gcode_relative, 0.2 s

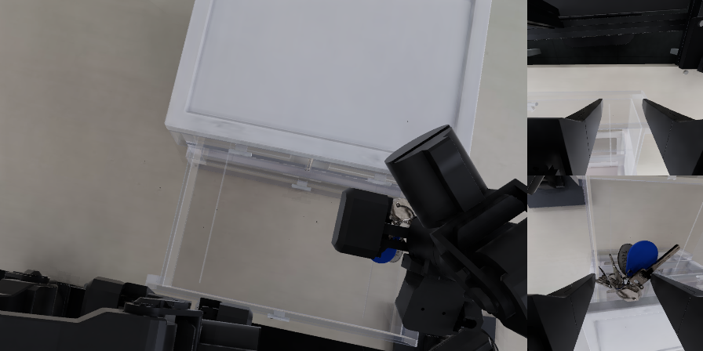R 150 -164 245, 19 12 -98, 5 99 13, 62. L 28 87 135, 15 4 -99, 6 100 5, 47. Camera 68 -18 869, 19 3 -98, 14 -99 0

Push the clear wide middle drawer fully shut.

T1 G91 G1 X0.1 Y-1.7 Z1.5 A0.4 B-0.3 C-0.1 S55.9
T2 G91 G1 X-0.1 Y-4.2 Z-5.7 A0.0 B0.0 C0.0 S48.5
